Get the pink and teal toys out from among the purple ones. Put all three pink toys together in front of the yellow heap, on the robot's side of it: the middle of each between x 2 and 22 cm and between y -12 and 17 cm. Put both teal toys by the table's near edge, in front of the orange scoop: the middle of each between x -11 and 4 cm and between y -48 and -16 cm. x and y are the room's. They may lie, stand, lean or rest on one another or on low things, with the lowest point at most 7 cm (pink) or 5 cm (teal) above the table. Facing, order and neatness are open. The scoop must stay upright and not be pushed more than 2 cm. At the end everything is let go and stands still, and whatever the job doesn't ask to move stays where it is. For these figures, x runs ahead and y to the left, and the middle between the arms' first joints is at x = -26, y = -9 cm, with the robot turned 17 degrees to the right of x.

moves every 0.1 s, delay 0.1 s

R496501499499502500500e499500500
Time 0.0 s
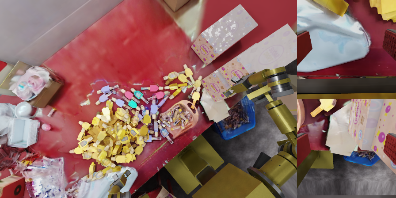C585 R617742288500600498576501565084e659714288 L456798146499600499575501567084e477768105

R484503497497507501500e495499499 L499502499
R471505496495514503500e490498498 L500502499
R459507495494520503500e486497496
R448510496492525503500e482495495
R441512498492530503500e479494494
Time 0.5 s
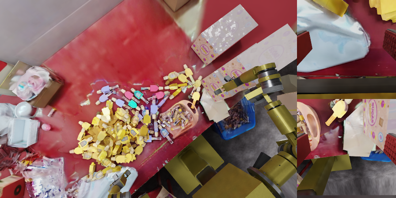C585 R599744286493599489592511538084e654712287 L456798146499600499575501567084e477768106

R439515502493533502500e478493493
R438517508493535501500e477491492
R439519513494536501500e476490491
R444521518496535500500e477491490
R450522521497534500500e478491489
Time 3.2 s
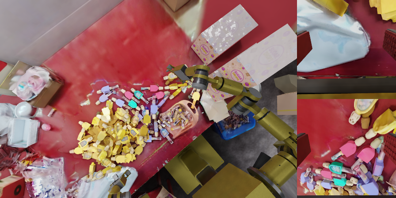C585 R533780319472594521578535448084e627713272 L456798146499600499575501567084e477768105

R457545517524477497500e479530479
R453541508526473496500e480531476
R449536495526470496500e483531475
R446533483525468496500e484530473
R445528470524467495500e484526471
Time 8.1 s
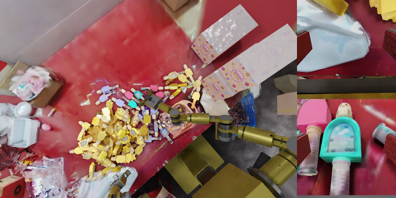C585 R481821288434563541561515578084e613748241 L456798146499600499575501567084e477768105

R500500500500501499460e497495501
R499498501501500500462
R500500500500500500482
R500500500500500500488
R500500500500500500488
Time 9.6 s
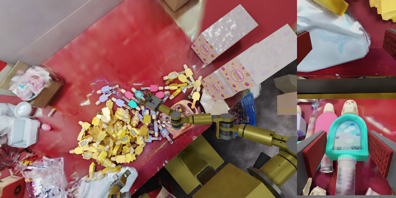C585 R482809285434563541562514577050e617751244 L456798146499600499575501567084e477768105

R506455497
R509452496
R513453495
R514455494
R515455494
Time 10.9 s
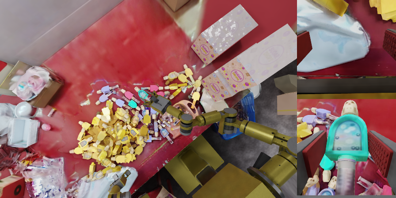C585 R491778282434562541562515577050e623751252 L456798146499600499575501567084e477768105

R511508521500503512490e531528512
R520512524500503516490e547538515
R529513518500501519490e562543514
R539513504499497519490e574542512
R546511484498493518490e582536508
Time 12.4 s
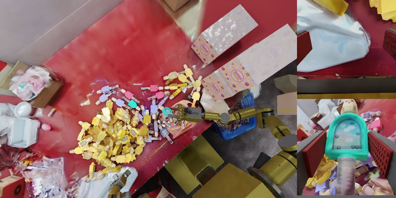C585 R533781254402518508517556581050e694774261 L456798146499600499575501567084e477768105

hold
R499496497500498501490e501499502
R499486490502495503490e501495506
R500474480505491505490e503490512
R502466468507487507490e504485517
R507464457508483507490e505479521
R515471447510479505490e506475523
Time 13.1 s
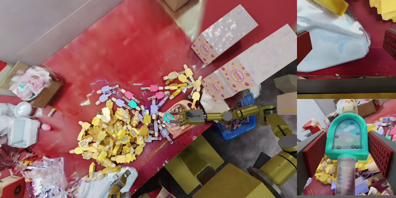C585 R534767239401508489494549587050e696768267 L456798146499600499575501567084e477768105

R525481441513476502490e508471524
R534499441515476497490e509468524
R544516446515476493490e510464524
R553534456517476488490e512463521
R559548472518480484490e512463518
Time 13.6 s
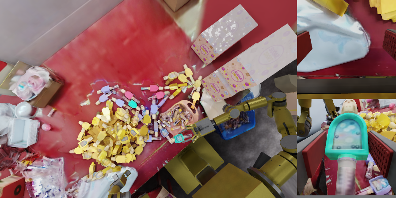C585 R556771208418524448455530584050e700752278 L456798146499600499575501567084e477768105

R562556491520484482490e513463515
R561559507519488481490e512466512
R559555521518491481490e512468509
R553546530516495482490e511473506
R545537532515498485490e510477504
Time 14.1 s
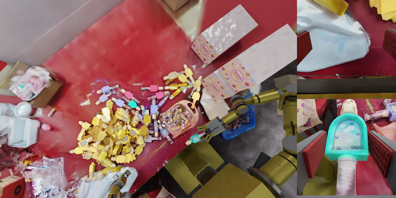C585 R589800213446567449446519582050e706735284 L456798146499600499575501567084e477768105

R533525527511500489490e507483503
R519513517507500494490e505490501
R506504506502500498490e502496500
hold
hold
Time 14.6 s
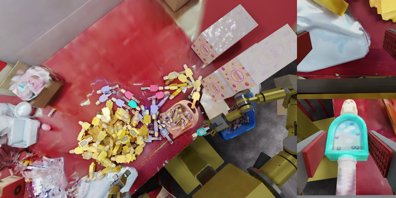C585 R598807221454578457447516584050e708729285 L456798146499600499575501567084e477768105

hold
hold
R500506501
R500512501
R501511500
R501511499501499500490e505522491
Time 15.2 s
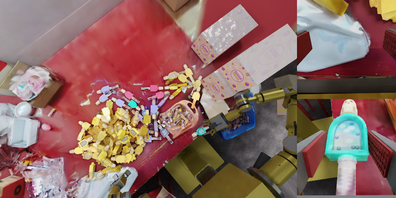C585 R598810221454578457448516584050e709732285 L456798146499600499575501567084e477768105

R500513499e506527489
R498509499
R500510499
R500513500e505518490
R501510499e506521488
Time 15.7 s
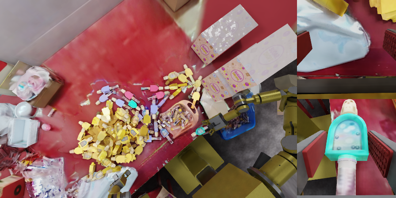C585 R598817221455578457447515583050e709739282 L456798146499600499575501567084e477768105

R499508498
R500509499
R500507500
R500506500e504510493
R500504500500500500514e504509493
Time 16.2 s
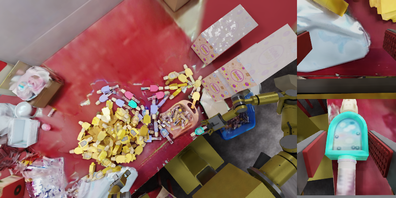C585 R598820221455578457447515583049e711745279 L456798146499600499575501567084e477768105

R499500500499501501510
R500500500500500501509
hold
hold
hold
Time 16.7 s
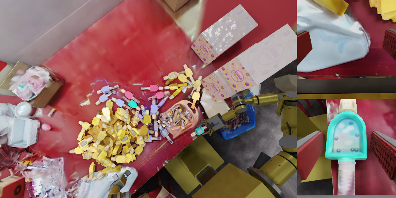C585 R598821221454578457447515583058e711746278 L456798146499600499575501567084e477768105

hold
R500495500
R500491500
R500484500
R500478500
R499468501500500500525
R497460502500500500525
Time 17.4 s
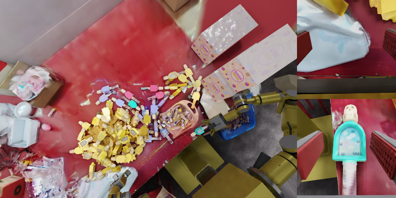C585 R598810221454578457447515583064e710740281 L456798146499600499575501567084e477768105

R495457504500500500519
R495458506501500500505
R490459507e489470510
R487461508
R482462509
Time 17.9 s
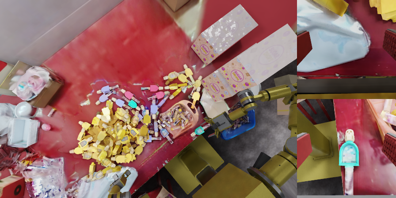C585 R594788223454578456447515583082e704721288 L456798146499600499575501567084e477768105

R478464511e476507505
R472468512e469515504
R468471513
R481483507
R494495502e492504500
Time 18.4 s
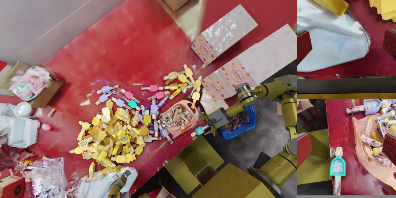C585 R581773229453577457447515584082e693722290 L456798146499600499575501567084e477768105

Re497505499
hold
hold
hold
R497501500e498503500
R487504502502502503500e495510499
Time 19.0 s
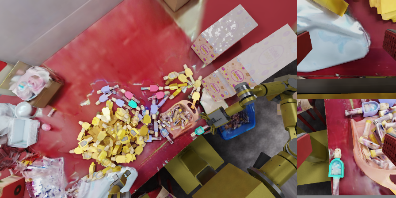C585 R581774228454578457447515583082e691726290 L456798146499600499575501567084e477768105

R475507503503503507500e492519497
R465508503503504510500e489529494
R458505505503506513500e488535491
R452501505503507515500e487540487
R452497506503508516500e487541484
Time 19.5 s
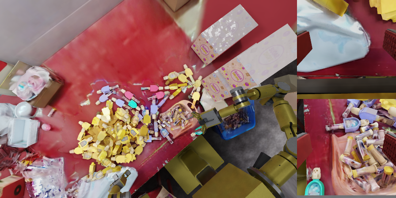C585 R561777232435569468454498589082e686739286 L456798146499600499575501567084e477768105

R454491508502509517500e489542481
R459488511501510516500e491540479
R466487511500509514500e492535479
R473487511500508512500e494529480
R481489510500507509500e496523484
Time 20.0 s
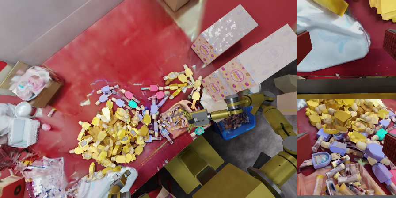C585 R540770238414547483473485595082e682757277 L456798146499600499575501567084e477768105

R490493506500504505500e498513490
R497498502e500505496
hold
hold
hold
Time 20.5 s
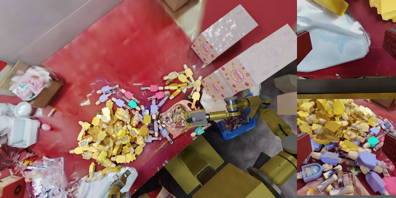C585 R537769239411543486477484596082e680762274 L456798146499600499575501567084e477768105

hold
R497501502499501500500e498500500
R491505506497502499500e493499500
R483511512495504497500e485499501
R475515518493507496500e477497501
R468518522491509495500e471496501
R464521524490510494500e466494500
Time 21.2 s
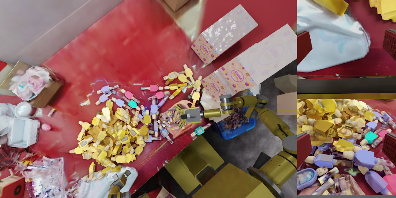C585 R527775247412547490487497599082e671761273 L456798146499600499575501567084e477768105

R461522525490511494500e462491500
R461524524490512494500e460488498
R461524523491512493500e459485497
R462522521491512493500e457482496
R466521521491513493500e459480495
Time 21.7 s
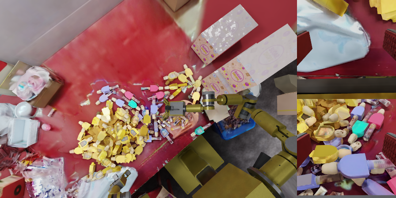C585 R506788261418557500512516598082e651754272 L456798146499600499575501567084e477768105

R469517518493512494500e462479493
R473514516495511495500e465479492
R478511515495510495500e469479492
R483510514496509495500e474481492
R486505511498508497500e479483493
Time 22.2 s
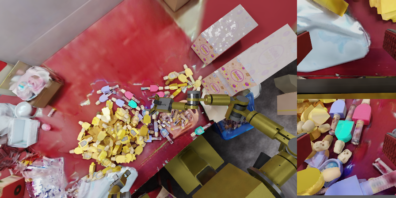C585 R492796270426566510534524591082e634744269 L456798146499600499575501567084e477768105

R490503508499506498500e485487495
R495502504499503499500e492493497
R498500501e497498499
hold
hold
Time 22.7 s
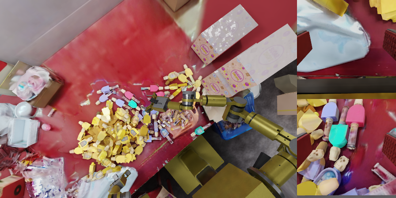C585 R490797272428568514540525588082e628740266 L456798146499600499575501567084e477768105

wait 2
R496504502500500500478
R492508504500500500478
R491509504501500500484
R493508503
R493508502500500500505
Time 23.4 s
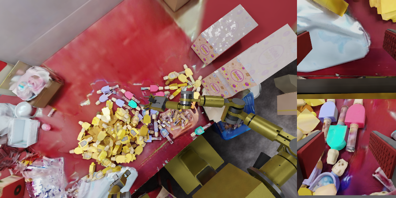C585 R486801274428567515540524588058e625739264 L456798146499600499575501567084e477768105

R492510503
R492510503
R493509503
R494508502
R495508502
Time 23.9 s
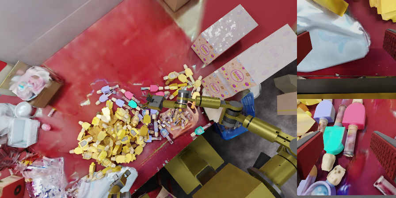C585 R483806276428567515540524588058e621739260 L456798146499600499575501567084e477768105

R496507501
R497506501
R497506501
R497506500
R497504500
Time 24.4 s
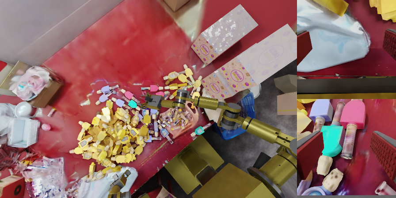C585 R481810276428567515540524588058e619738257 L456798146499600499575501567084e477768105

R499503500
R500504500
R500505500
R499504500
R499503500
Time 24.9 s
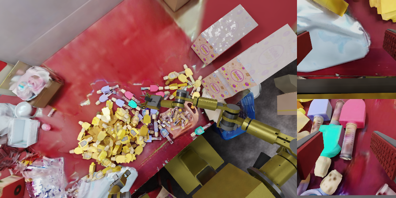C585 R480812277428567515540524588058e618738256 L456798146499600499575501567084e477768105

R500503500
R500503500
R500503500
R500502500
R500502500
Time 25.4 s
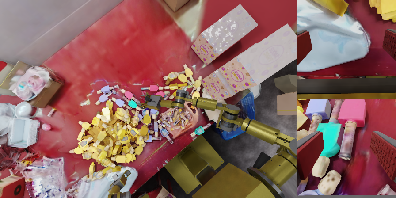C585 R480813277427567515540524588058e617738255 L456798146499600499575501567084e477768105

R500503500
R500503500
R500502500
R499502500
R499502500
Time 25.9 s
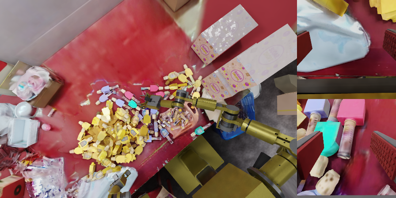C585 R480814277428567515540524588058e617738255 L456798146499600499575501567084e477768105

R500502500
R500502500
hold
hold
hold
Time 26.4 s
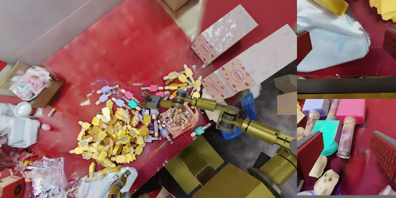C585 R480815277428567515540524588058e617738254 L456798146499600499575501567084e477768105

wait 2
R500506499500499500500
R500512499500498501500
R501509499
R501507499
R500507500
R500507500
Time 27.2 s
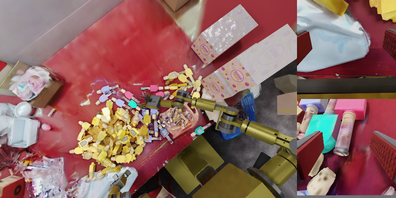C585 R480820277427567513538524589058e616740253 L456798146499600499575501567084e477768105

R500506499
R500504499
R500504500
R500503500
R500502499
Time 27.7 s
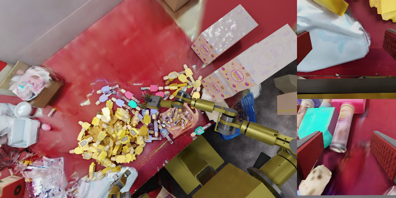C585 R480822277427567513538524589058e615739251 L456798146499600499575501567084e477768105

R500501500500500500460
R500501500500500500460e498495501
R500500499500500500462e498495501
R500500500501500499482
R500500501501500500488
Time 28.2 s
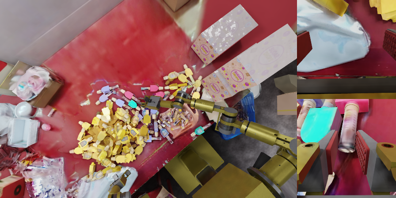C585 R480822276427567514539524589022e615738251 L456798146499600499575501567084e477768105

R500499500500500500488
R501501501500501500488
R500498500
R500495500
R500485500
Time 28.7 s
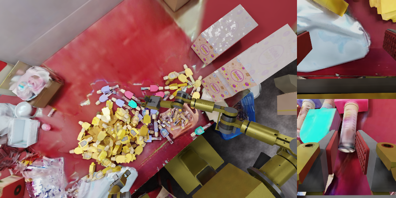C585 R480821276427566514539524589022e616737253 L456798146499600499575501567084e477768105

R500475500
R500465501
R500457501
R500453501
R500454501e505491509
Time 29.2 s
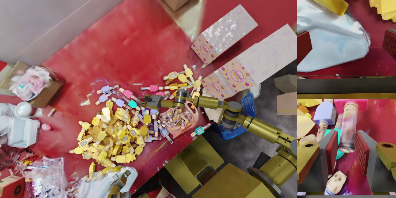C585 R480802276427567514539525589022e619733260 L456798146499600499575501567084e477768105

R500453501e503490506
R499453499
R499453499
R500455499
R500473499
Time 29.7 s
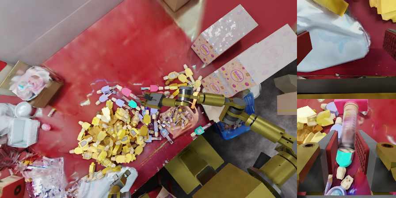C585 R480777276427567514539524589022e620726264 L456798146499600499575501567084e477768105

R500495500
hold
hold
hold
hold
hold
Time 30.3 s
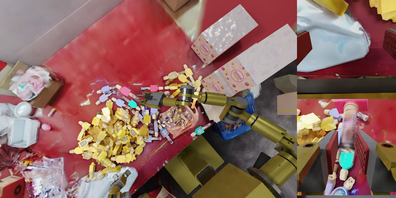C585 R480775276427566514539524589022e620723264 L456798146499600499575501567084e477768105

hold
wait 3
R500501493500498500490e500502500
R499505475500492500490e503511500
R500510453501485501490e506522499
R503511434501480503490e510532499
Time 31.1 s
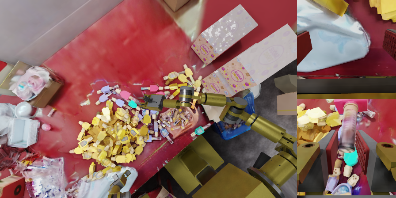C585 R480777265425566506528523593022e621729264 L456798146499600499575501567084e477768105

R509509421501477505490e514538498
R515505414500475507490e516542496
R521498414501474509490e518542493
R527492417501476510490e519540492
R530487425501479511490e519537491
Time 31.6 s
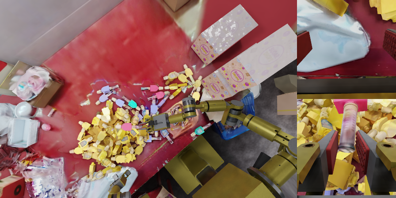C585 R489777220422555470478520595022e629748262 L456798146499600499575501567084e477768105

R529485439501483511490e518531491
R524486455500487509490e514523492
R515491475500492505490e508514495
R505498492e503505498
hold
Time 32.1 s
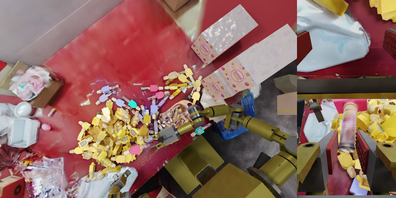C585 R500771200423545455457515589022e635760257 L456798146499600499575501567084e477768105

hold
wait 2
R506531478501496494490e495508488
R527595429504486482490e485522461
R551626392506477475490e480528442
R533570433502486486490e488515464
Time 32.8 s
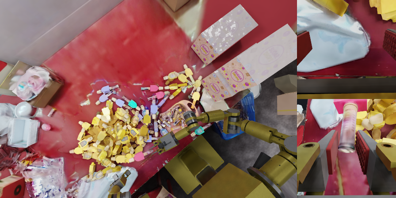C585 R512805175445564446444521580022e632764249 L456798146499600499575501567084e477768105

R522534460500492493490e494508479
R515521476501495495490e496505486
R505506491
hold
hold
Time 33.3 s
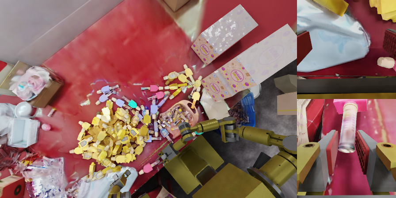C585 R518814164454567442440525576022e629769238 L456798146499600499575501567084e477768105

hold
R500506500500502500490
R499512499500505500490
R499511499500504500490
R501510499
R500509500
